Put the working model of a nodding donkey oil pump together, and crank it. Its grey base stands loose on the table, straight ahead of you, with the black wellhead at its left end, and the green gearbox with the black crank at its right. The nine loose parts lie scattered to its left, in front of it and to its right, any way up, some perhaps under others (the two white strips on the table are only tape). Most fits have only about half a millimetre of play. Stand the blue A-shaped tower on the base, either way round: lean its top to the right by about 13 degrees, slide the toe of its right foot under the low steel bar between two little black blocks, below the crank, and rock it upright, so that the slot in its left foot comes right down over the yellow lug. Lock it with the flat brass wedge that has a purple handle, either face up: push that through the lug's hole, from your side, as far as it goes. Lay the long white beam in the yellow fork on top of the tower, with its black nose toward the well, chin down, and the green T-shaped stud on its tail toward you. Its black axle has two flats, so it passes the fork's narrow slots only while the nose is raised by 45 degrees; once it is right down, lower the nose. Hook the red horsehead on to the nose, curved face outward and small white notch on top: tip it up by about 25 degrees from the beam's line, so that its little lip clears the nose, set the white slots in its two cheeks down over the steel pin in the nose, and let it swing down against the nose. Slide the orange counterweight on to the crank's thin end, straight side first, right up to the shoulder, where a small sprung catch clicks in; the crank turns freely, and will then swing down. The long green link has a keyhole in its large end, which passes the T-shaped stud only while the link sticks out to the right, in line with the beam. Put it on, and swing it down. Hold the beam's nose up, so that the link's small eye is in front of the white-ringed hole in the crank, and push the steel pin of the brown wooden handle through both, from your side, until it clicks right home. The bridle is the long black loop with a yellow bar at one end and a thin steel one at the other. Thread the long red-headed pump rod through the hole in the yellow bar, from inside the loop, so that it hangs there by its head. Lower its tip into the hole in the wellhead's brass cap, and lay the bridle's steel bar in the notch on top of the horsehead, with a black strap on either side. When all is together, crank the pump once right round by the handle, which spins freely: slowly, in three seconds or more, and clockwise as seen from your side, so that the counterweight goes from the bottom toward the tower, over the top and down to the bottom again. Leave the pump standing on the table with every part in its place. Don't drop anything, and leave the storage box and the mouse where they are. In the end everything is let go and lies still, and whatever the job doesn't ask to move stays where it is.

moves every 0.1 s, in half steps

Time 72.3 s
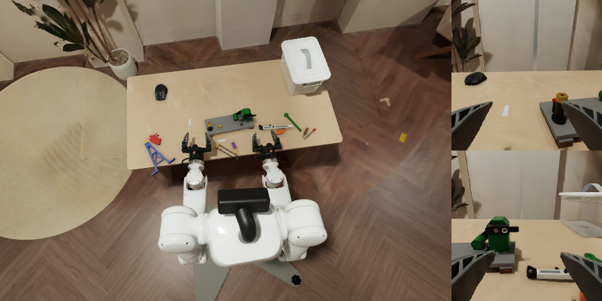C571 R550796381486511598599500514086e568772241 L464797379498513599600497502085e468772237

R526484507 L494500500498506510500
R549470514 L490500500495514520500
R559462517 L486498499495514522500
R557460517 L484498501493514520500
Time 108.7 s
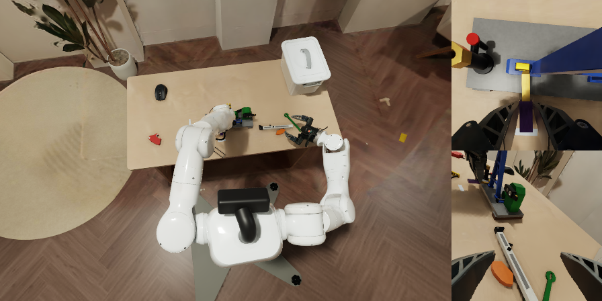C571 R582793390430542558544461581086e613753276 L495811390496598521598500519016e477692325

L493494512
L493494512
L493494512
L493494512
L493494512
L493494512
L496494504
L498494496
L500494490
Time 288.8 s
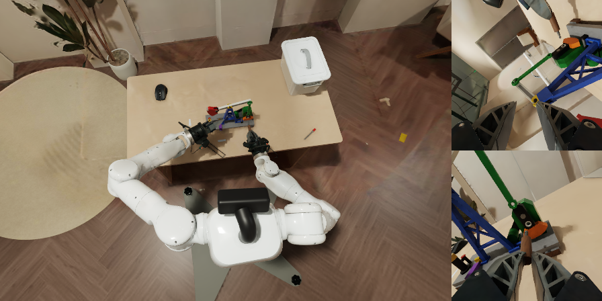C571 R533802387474522594586550513013e601763271 L497768385584502554467581549024e410717300

R501498514 L498506508485496485500
L495504514479492477500
Re494504494 L495508516475490473500
Re494504494 L497508516473490473500
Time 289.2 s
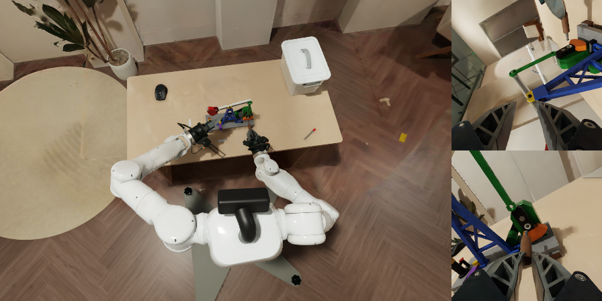C571 R533802388474522594586550512013e600763271 L495769388581497559479592534024e411720300

L495508516475490475500
L495506514475492475500
L495508514475492473500e502526492
L497506516475490473500e502526490
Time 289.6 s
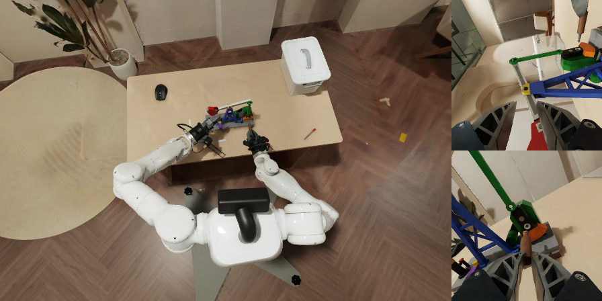C571 R533802388474522594586550512013e600764271 L494770391575493565496599516024e412724299

L495508514475490475500
L497506512477492477500
L502504508485496483500
L502504506485496483500
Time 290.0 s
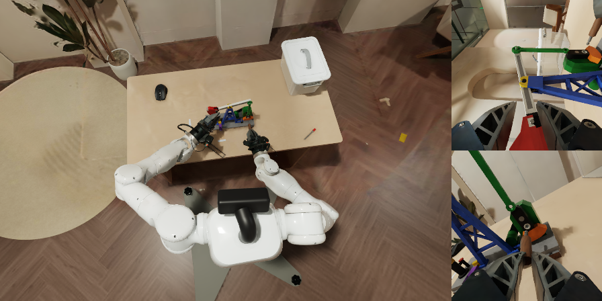C571 R533802388474522594586550512013e600764271 L493770394571492570510599502024e412727298

L497504512479492479500
L500504508483494483500
L504502500494500494500
L504502498
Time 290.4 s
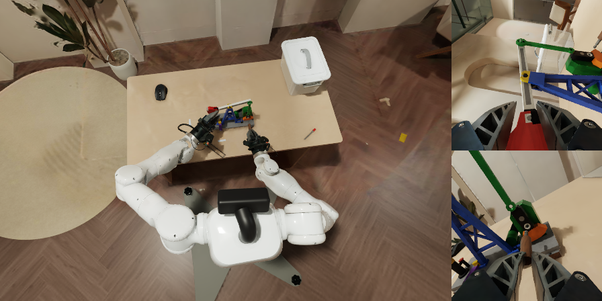C571 R533802388474522594586550512013e600764271 L492771395568492573519598494024e412727298

hold
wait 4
L515500519
L528498533500500498500
L525494529
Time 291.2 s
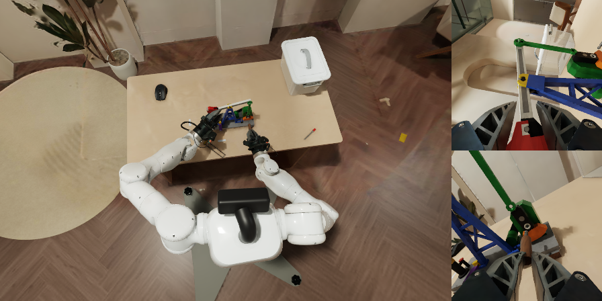C571 R533802388474522594586550512013e600764271 L496771398568492573519598493024e415729300

L517494525502500500500
L515494525500500504500
L515490521
L503484512499498518500
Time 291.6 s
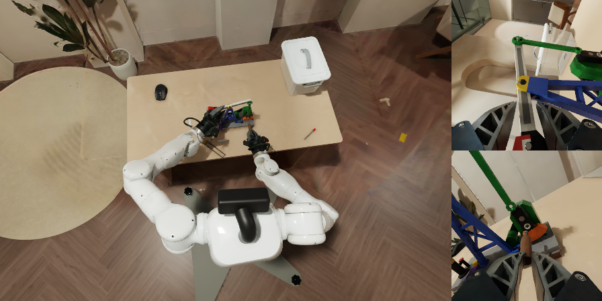C571 R533802388474522594586550512013e600764271 L499770402569493572518598493024e418729303

L498484506496498532500
L496474502498500536500
L500476500498502536500
L502478500496502536500
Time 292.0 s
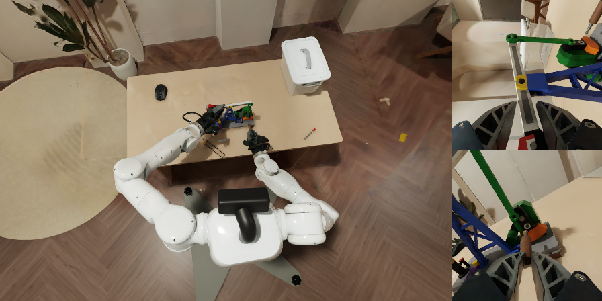C571 R533802388474522594586550512013e600764271 L499769403567513573492599490024e414720303

L502478500496500536500
L502480500499500520500e490482494
L502486498e494500494
hold
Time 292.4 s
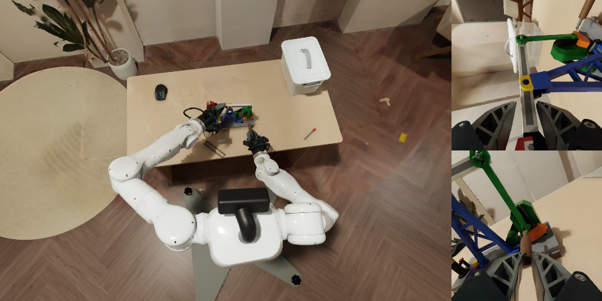C571 R533802388474522594586550512013e600764271 L499766403565525572477596488024e412716302

hold
hold
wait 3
R498498504
R496498508
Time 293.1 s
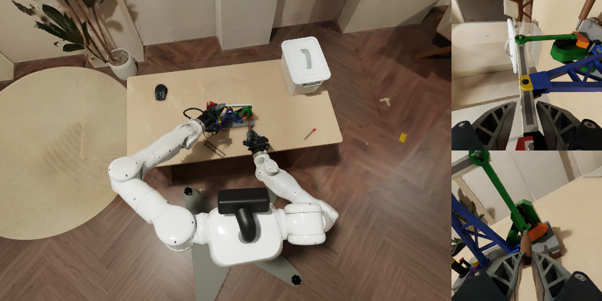C571 R533802388474523594586550512013e600764271 L499766403565525572477596488024e412716302

R496496510
R498496510
R500498508
R502498504
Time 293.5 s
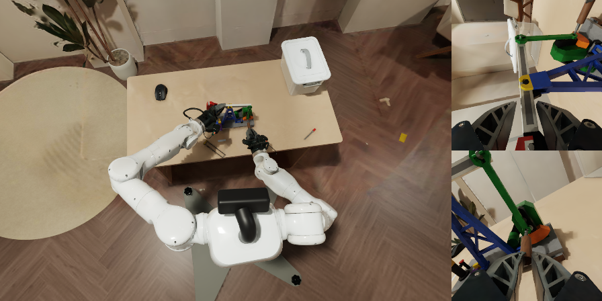C571 R532802389474522594586550512013e599764272 L499766403565525572477596488024e412716302

R502500502
hold
R500500506
R500500508
R498498510
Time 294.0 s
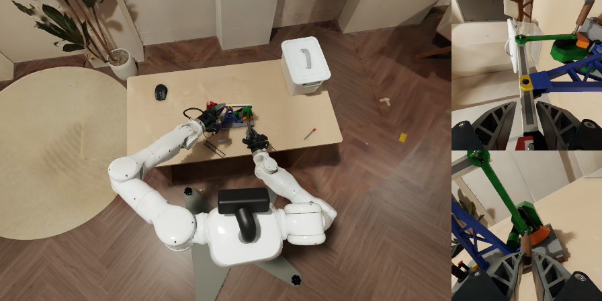C571 R532802390474522594586550512013e599764272 L499766403564525572477596488024e412716302

R500500510
R500500508
R502502506
R504504504
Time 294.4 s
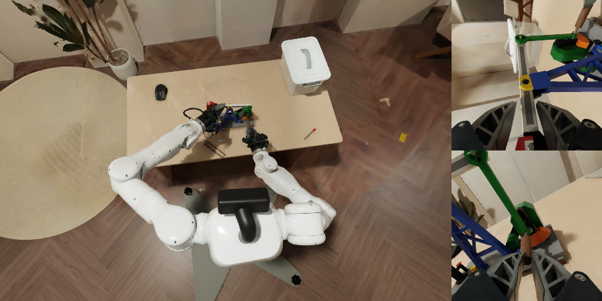C571 R532802391474522594586550512013e598764273 L499766403564525572477597488024e412716302

R506506502
R506502502
R504500502
R504500504
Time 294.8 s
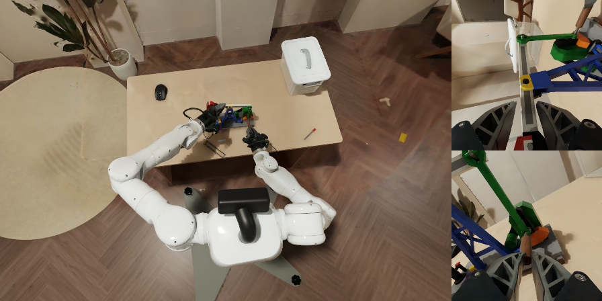C571 R533802392474522594586550512013e598764273 L499766403564525572477597488024e412716302

R502500508
R502500510
R499500512
R499500514
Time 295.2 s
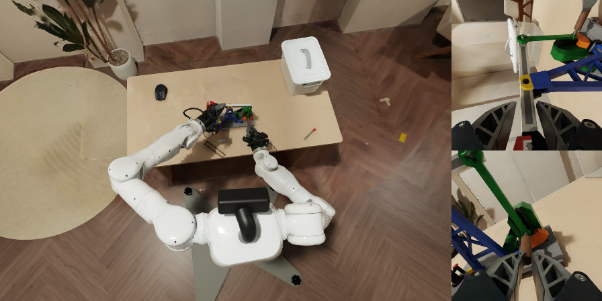C571 R533803393474522594586550512013e597764274 L499766403564525572477597488024e412716302

R499500516
R499500512
R499500512
R499500514
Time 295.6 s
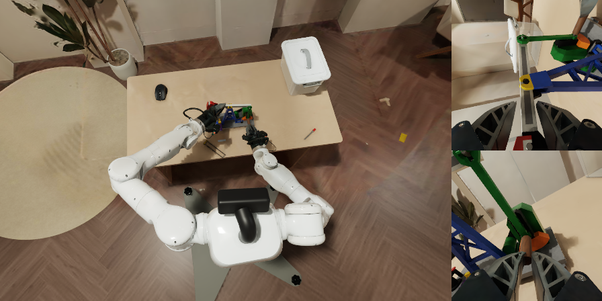C571 R532803396474522594586550512013e596765276 L499766403564525572477597488024e412716302

R499500512
R502498506
R500500500
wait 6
R500500500500500500514
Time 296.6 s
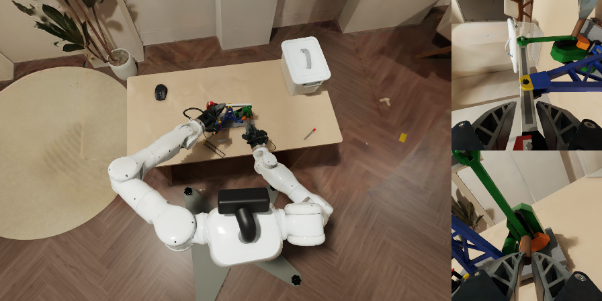C571 R532803397474522594586550512014e596765277 L499766403564525572477597488024e412716302

R500500500500500500514
R500500500500500500511
hold
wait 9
R507492472 L481496479
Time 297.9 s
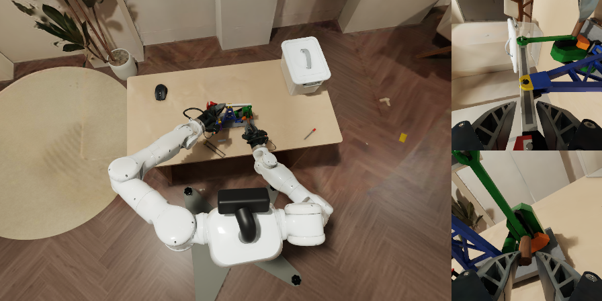C571 R532802396474522594586550512026e597765276 L499766402565525572477597488024e411715301

R515486445 L460492456
R512494455 L468496466
R531490471 L478508461498502510500
R555484475 L477516445495502518500
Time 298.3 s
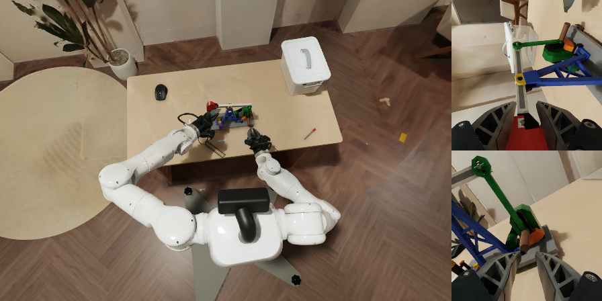C571 R535800388473522594585550512026e602763271 L493766395564527572474596487024e406713295

R551488478 L476514455495500514500
R550490494 L490520463493502516500
R564488505 L492530466493502522500
R576488510 L492532464493502524500
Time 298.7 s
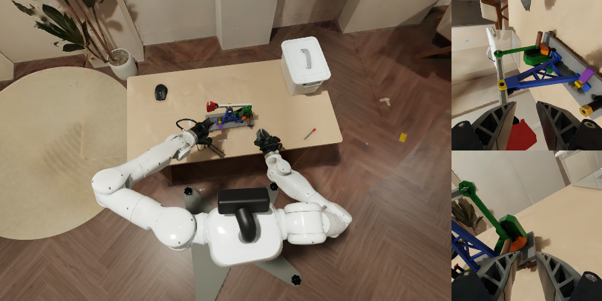C571 R548798386474523594586550512026e611756267 L489772386559541569459589482024e402710290

R572488509 L494534462493502524505
R574488509 L494532462493502524505
R576490510e525476483 L494532464491502522500
R576492510e521478483 L496532466493502522500
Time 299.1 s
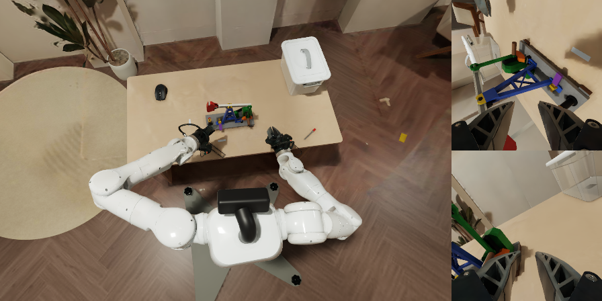C571 R560796388473522594585550513026e616752265 L488779379553553566445581478029e401709288

R580492510 L496532466493502524500e498504496
R578490510 L498532464493502524500e500506498
R576492510 L498530468495502522500
R578492510 L499532470493502522500
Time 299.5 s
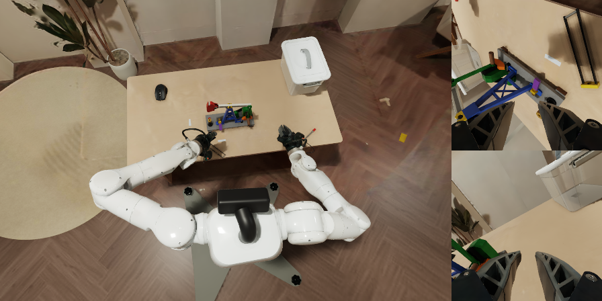C571 R576793390473522594585551512026e621746263 L485787372541566563430567475029e402709289

R578492510 L503532470493502524500
R548496504 L507534472495502528507
R518500501 L509540470492500534507
L521538481492496534508
